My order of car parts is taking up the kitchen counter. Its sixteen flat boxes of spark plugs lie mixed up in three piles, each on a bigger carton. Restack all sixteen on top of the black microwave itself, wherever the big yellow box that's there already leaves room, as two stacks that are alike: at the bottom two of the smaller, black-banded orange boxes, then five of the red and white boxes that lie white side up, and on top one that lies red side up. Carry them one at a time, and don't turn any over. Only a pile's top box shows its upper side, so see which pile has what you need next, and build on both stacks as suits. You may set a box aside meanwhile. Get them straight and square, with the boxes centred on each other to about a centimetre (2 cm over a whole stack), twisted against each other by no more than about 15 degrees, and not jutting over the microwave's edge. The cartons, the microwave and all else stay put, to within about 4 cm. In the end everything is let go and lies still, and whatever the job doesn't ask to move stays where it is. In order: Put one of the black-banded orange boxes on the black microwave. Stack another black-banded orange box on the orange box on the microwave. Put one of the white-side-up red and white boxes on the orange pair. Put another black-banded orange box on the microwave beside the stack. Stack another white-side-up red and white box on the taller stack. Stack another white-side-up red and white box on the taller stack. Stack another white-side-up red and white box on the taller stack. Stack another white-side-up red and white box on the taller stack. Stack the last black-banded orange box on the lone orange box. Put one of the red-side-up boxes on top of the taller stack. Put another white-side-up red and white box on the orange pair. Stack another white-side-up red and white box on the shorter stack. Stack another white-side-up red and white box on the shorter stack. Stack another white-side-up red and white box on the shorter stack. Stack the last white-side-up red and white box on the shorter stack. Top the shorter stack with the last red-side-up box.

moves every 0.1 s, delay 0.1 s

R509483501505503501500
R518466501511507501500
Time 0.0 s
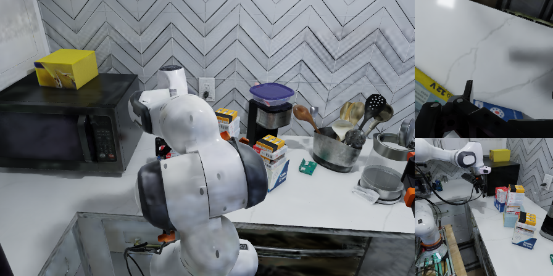C531 R475660476504600506402505479088e497583353

R531441502519512502500
R541422501525516502500
R548411498528518502500
R550408497529519503500
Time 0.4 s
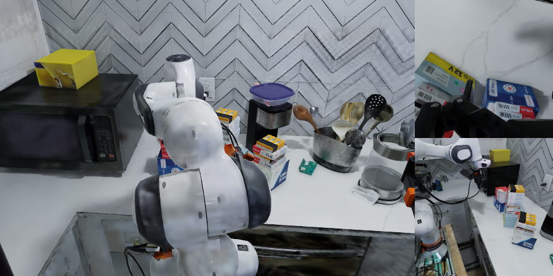C531 R483645478503598522401505491088e496586344

R548413497528518503500
R545419498526518502500
R538434499519514501500
R531447500512510500500
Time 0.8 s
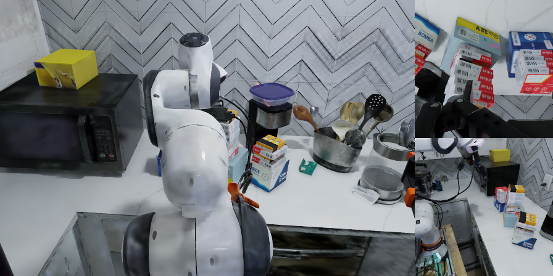C531 R496619478505588547400501509088e495594330

R521467502506506500500
R513482504503503500500
R509492504
R507495504
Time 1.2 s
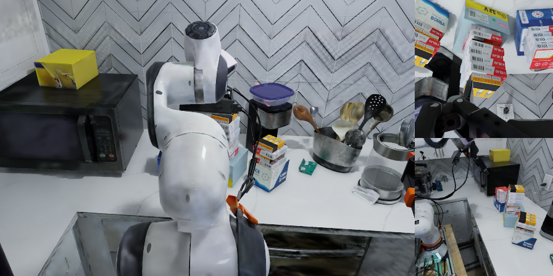C531 R501609477507584554401500514088e493596328

R506495504
R506495504
R505496503
R503497503
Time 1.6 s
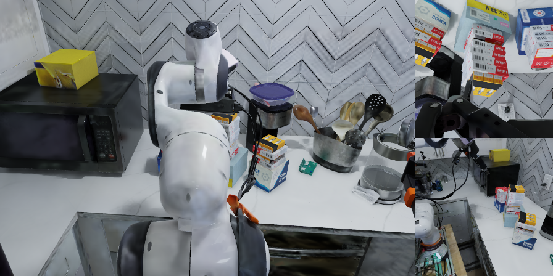C531 R502609477508584554401500514088e493596328

R502498502
hold
hold
hold
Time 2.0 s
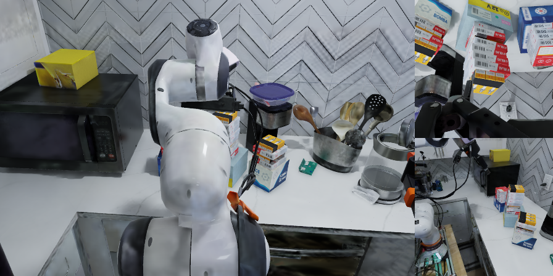C531 R502608478508584554401500515088e493595329

hold
R499501498
R499501498
R499501498
R499501498
R499501498
R499501498
R499501498
R499501498
R499501498
R499501498
R499501499
R499502499
R499502499
R504507515502505499500
R508512531505509498500
R514519556509515496500
R519525574512519495500
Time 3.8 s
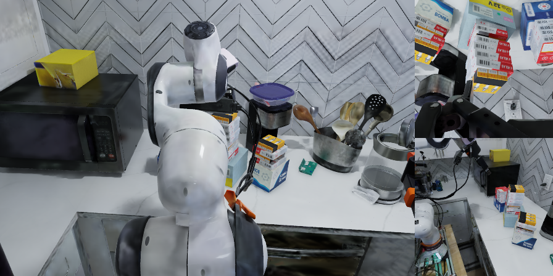C531 R503609480510583555402500518088e493595329

R521528582512521495500
R522527583512520496500
R519522571509515498500
R515515560507510499500
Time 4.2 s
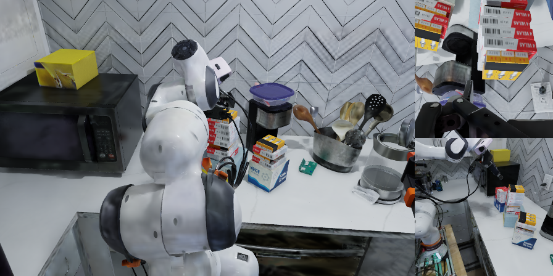C531 R508618502528574561408502540088e484588343

R510505540505506500500
R505496526504503500500
R502492515
R500491510
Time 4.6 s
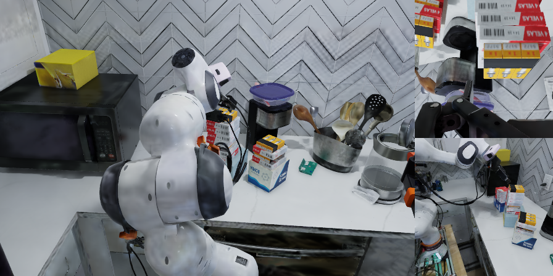C531 R512623512533572561411501546088e482585353

R500492509
R501493508
R501495507
R501498506
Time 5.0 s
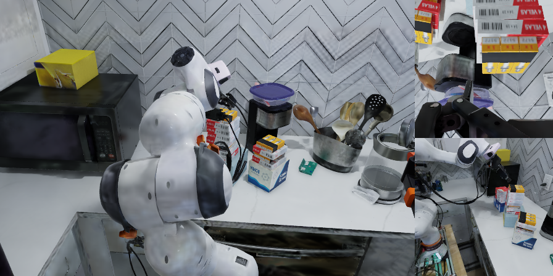C531 R511621513533571562412500547088e481584354

R500500505
R500501503
hold
hold
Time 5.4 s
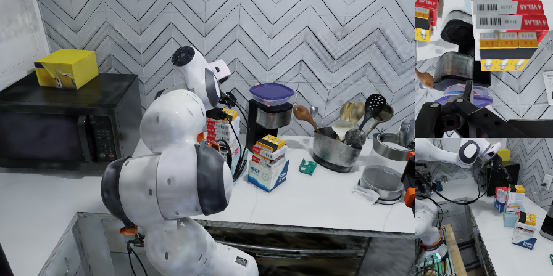C531 R512621514533571563411500546088e482584355

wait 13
R504509507
R508519515
R512530525
R515539532
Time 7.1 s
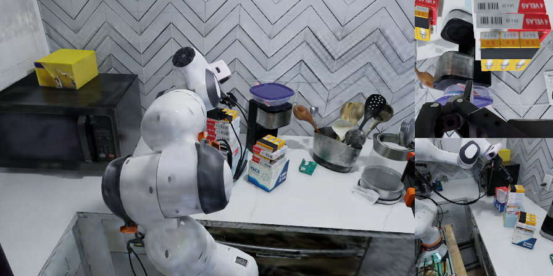C531 R513622516533570563411500547088e482584357

R513540530
R510537525
R505529517
R502522510
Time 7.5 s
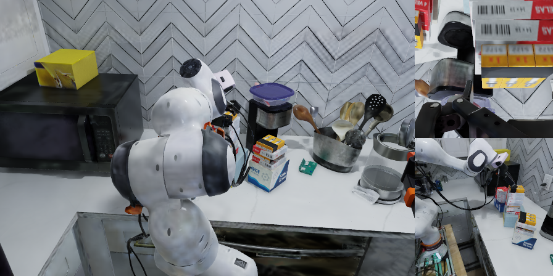C531 R517633523533571562412501547088e483582365

R500514505
R500508502
R499505501500499500460
R499503500500499500460
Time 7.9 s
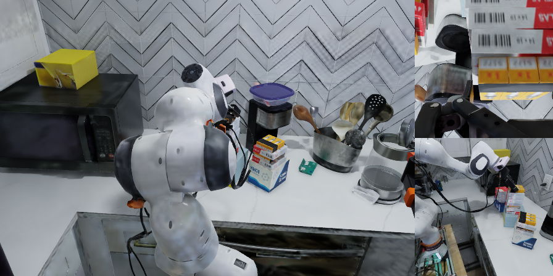C531 R517636525533571562411500546087e484581368

R499500499500499500460
R499497498500499500460
R497487496500499500460
R496476493500499500460
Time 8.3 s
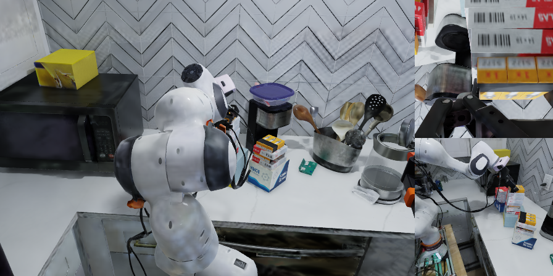C531 R517636525533571563411500546073e484581367

R495462490500499500460
R493453487
R493463489
R494477491498498501490
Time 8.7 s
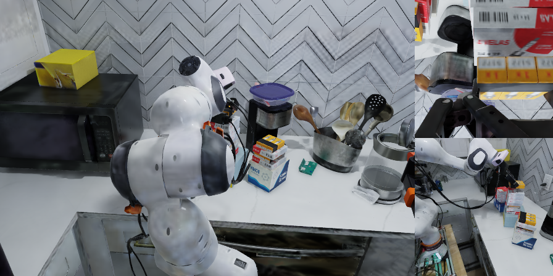C531 R516627523535569564412500547073e483582365

R496491495497498502490
R497499497497498502490
R497500498497498502490
R497500499497498502490
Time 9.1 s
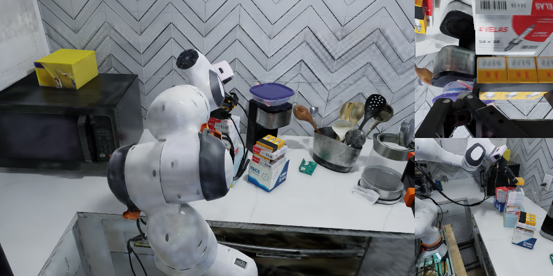C531 R516623521535569564412501548073e483582362

R497499499497498502490
R498498501
R499499502
R499500502
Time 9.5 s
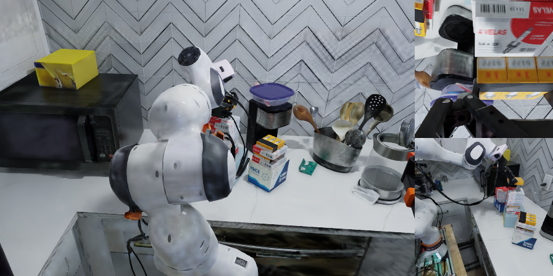C531 R515623521533571562411500546073e483582362

R500501502
R500501502
hold
hold
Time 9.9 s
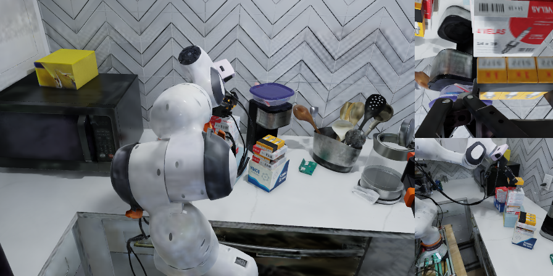C531 R515623521532571562411500546073e484582363

hold
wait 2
R481498502501496500490
R461496505501492500490
R433493509501486500490
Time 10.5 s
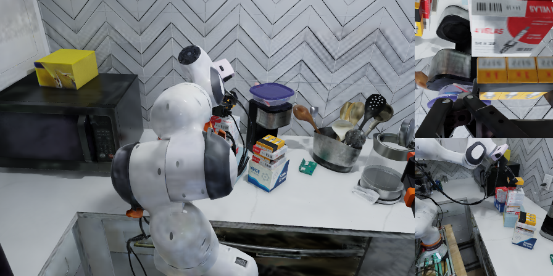C531 R513623522531571563410500544073e484582363

R414490512500482499490
R404489513500480499490
R402489515500480500490
R403490516500480500490
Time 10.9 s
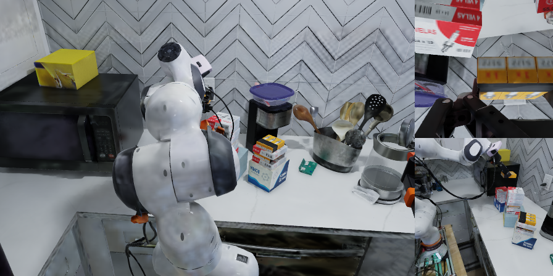C531 R488619525520571568404500528073e485582363

R405490518499480500490
R405491519499480500490
R404490520499479500490
R403491521499479500490
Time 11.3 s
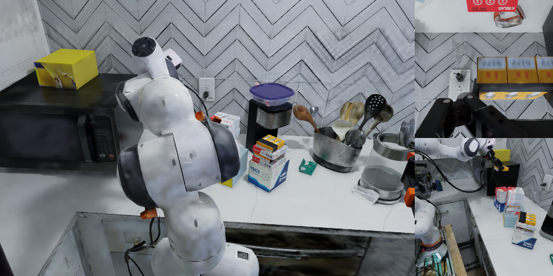C531 R462617527507571570400500510073e486581367

R402491521499479500490
R401492522499479500490
R400492523499479500490
R400493524500479499490
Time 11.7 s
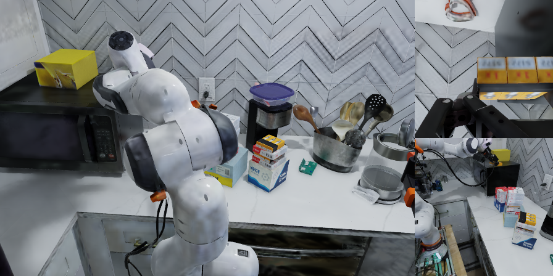C531 R428614531489571569401500485073e486581380

R400493525500479500490
R399495526500479500490
R398497526500479500490
R402500526500482501490
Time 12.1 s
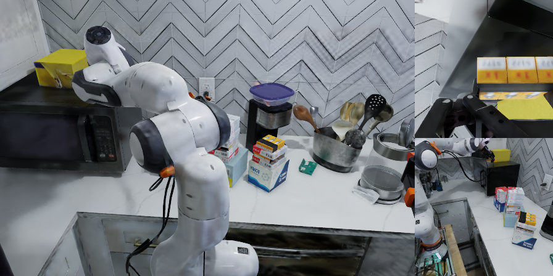C531 R399613535476572565407501464073e484584397

R405503526500485501490
R421506524500490502490
R435508522501495502490
R458512519
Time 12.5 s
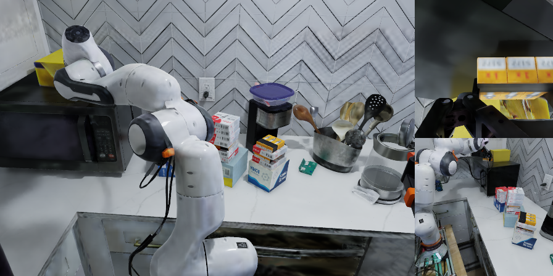C531 R373616539467573560413501450073e478593416

R476515516
R488508512
R495499508502502502490
R496492505503502502490
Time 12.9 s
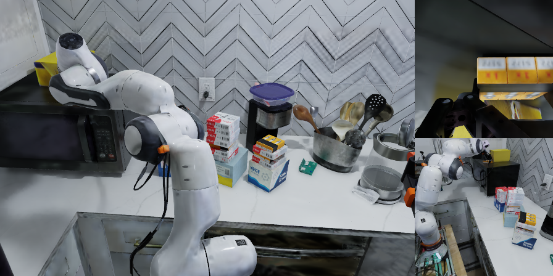C531 R366622543465574558414500448073e473599423

R496491503503502502490
R496492502503502502490
R496492502503502502490
R496493502502501501490
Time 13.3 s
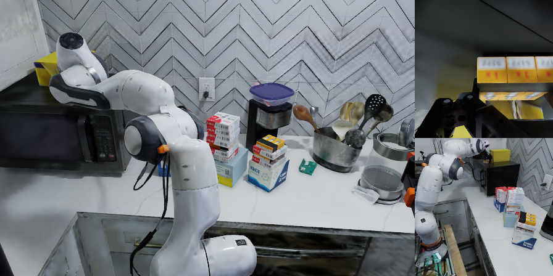C531 R366622543465573559414500449073e473600423

R496495502
R497497502
R499500502
R499501502
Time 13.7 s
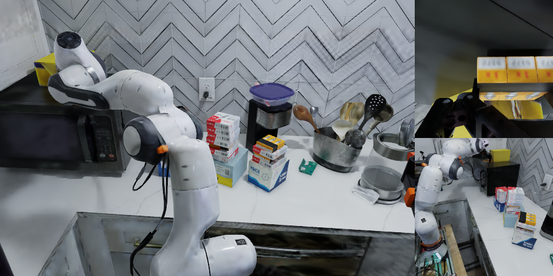C531 R365620543465572560414501450073e472600423

hold
hold
hold
hold
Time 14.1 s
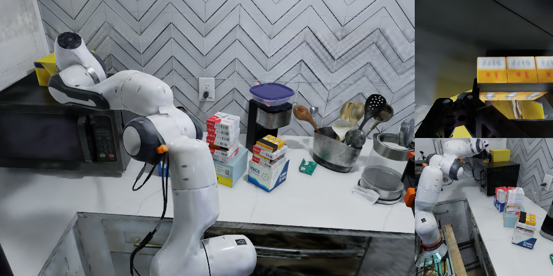C531 R365620544465572560414500450073e472600424

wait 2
R500505499
R500510500499500500490
R500511499
R501511499
R501507498500500499515
R502505497500500499515
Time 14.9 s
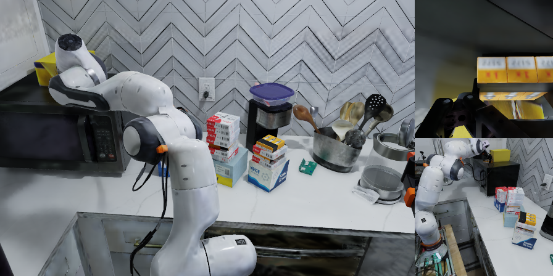C531 R364622545465572560414500449073e472601424

R502503497500500499515
R503503497500500499510
R503504497
R504504497
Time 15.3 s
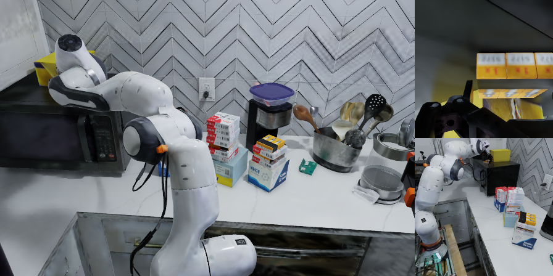C531 R364622545465572560414500449088e472601425

R504504497
R504503497
R503501497
R503500498
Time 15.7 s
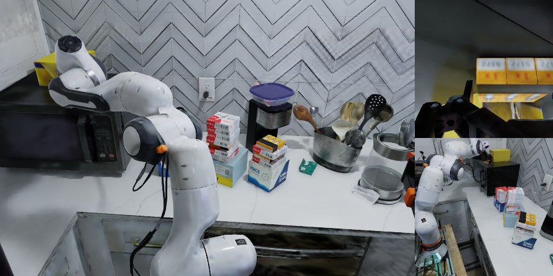C531 R364623544465572560414500449088e472601424

R502499499
R502500499
R501498500
R501496499
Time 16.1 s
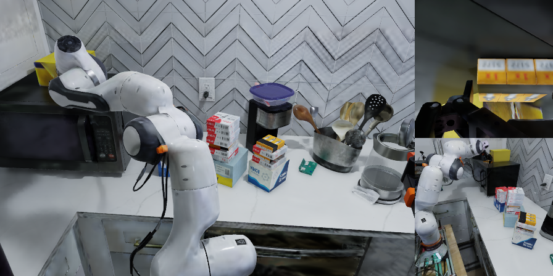C531 R365623544466572560414501449088e472600424

R503489496
R505483493
R509473485
R512466477
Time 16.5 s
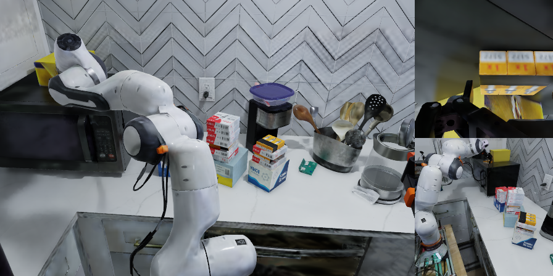C531 R365619543465571561414502450088e473599422

R515464471497500500500
R517465467496499499500
R513478474496499498500
R509492482497498497500
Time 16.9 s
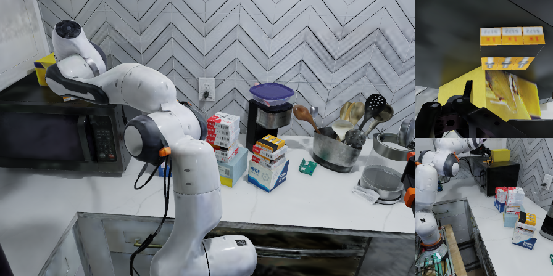C531 R369607538465570562413500451088e475594417

R503502489497498497500
R500508494496497498500
R499507496496497499500
R499505496497497499500
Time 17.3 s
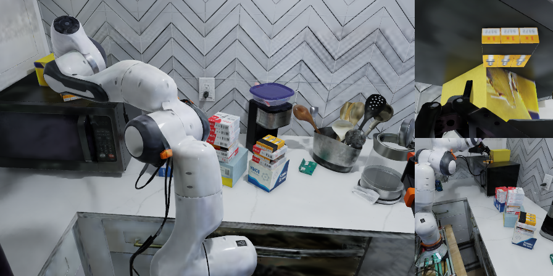C531 R371606535466571562412501452088e476592414

R499502497498498499500
R498501498
R498500499
R498499500
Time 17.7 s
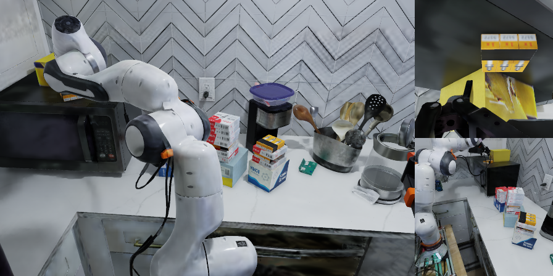C531 R371607534466572560413501450088e477592414

R499499501
R499498502
R499498502
R499498502
R499499502
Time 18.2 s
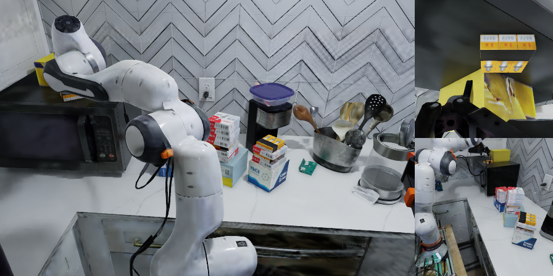C531 R371607533466572560413501450088e477592414

R498500501
R498501501
R498501501
hold
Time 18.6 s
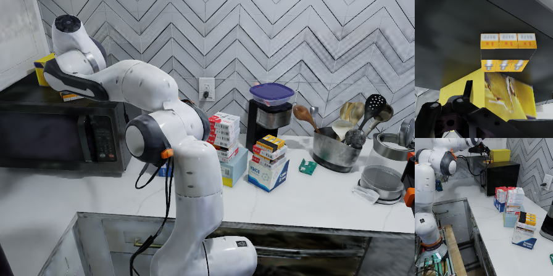C531 R371607534466572560413500450088e477592414

hold
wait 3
R519502496500504500500
R538505494500508500500
R567507489500514500500
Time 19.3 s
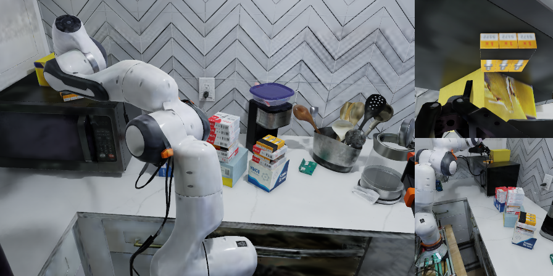C531 R371607534466573560413500450088e477592413

R590508485501519500500
R606509480502523499500
R615512476502525499500
R617514473503527499500
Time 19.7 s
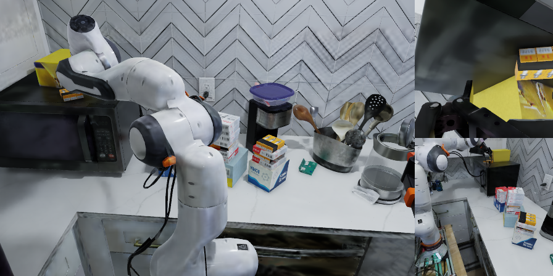C531 R391607533474574562408500462088e483586402

R618516472503527500500
R617517472503527501500
R616517473503526502500
R615517473503526502500
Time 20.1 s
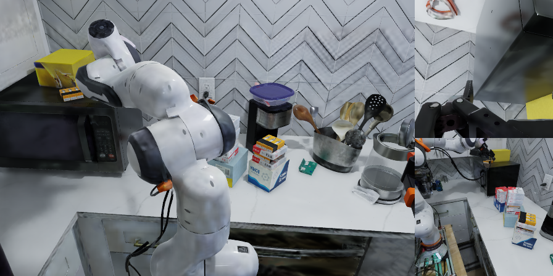C531 R421609528490574567401502484088e487581382

R614517474504525502500
R611518474504525502500
R610519473504525502500
R608519474504525502500
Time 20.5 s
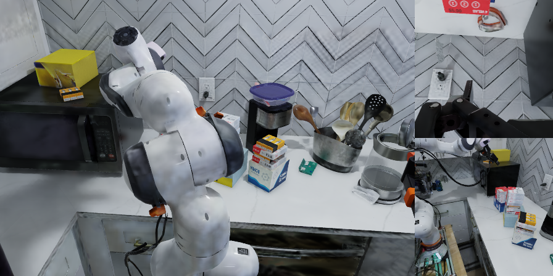C531 R452612523506574567400503506088e488581368

R607519474504525502500
R607520475504525501500
R607521476505525501500
R606523476505524500500
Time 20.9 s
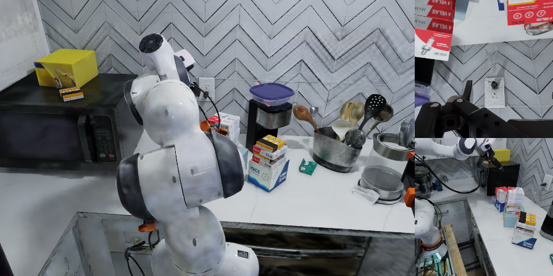C531 R481617518520574564404502528088e487582359

R605525476505524500500
R603527476505524500500
R601529476505524500500
R599533476505524500500
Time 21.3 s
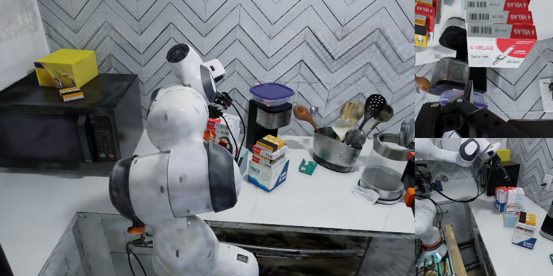C531 R511623513534573559412502548088e485583356

R597537476504524499500
R589542478504519499500
R581546482504514500500
R564545486504509501500
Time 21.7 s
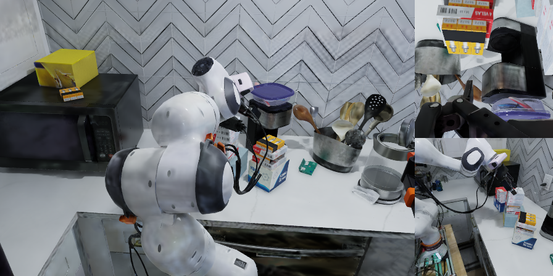C531 R539632508546572551424503565088e482583359

R551543488504506501500
R531530491504504500500
R516518492504502500500
R507509493504502500500
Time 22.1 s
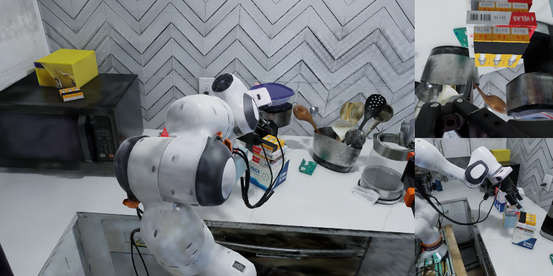C531 R553643506548572549427503568088e484582363

R505504492504502500500
R505504492503502500500
R505504492503502500500
R505504492503502500500
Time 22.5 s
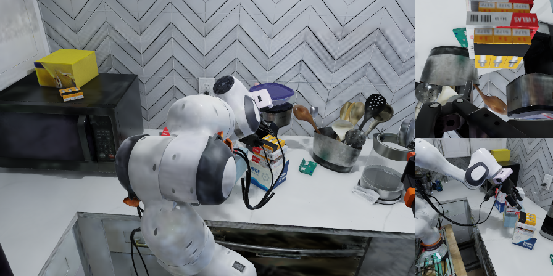C531 R553643506548572550427502568088e484582364

R503502492
R501501494
R500499496
R500499499
